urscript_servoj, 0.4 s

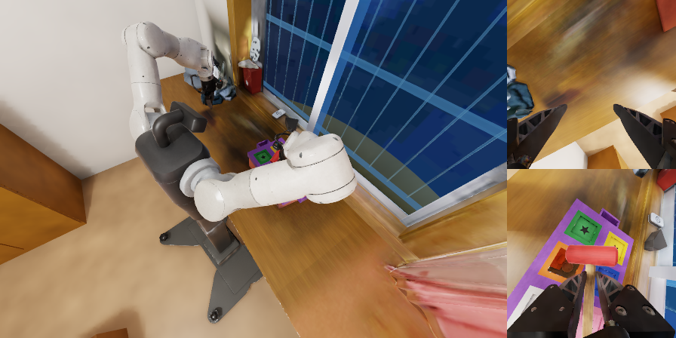R joints 58 -50 -76 -120 58 4 21, 394 -144 192, 26 40 -88, 93 15 34, 17. L joints -60 -63 103 -87 -88 24 -52, 402 422 234, 0 1 -100, -70 -71 0, 82. Camera -110 -435 913, 41 40 -82, 70 -71 0
servoj([1.0136, -0.8681, -1.3256, -2.0955, 1.0128, 0.0661, 0.3720]) # right
rq_move(203) # right
servoj([-1.0524, -1.0978, 1.8059, -1.5252, -1.5388, 0.4231, -0.9057]) # left
rq_move(2) # left

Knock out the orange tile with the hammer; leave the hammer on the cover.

servoj([0.8701, -1.0089, -1.2024, -1.8743, 1.2996, 0.1935, 0.5914]) # right
rq_move(255) # right
rq_move(0) # left
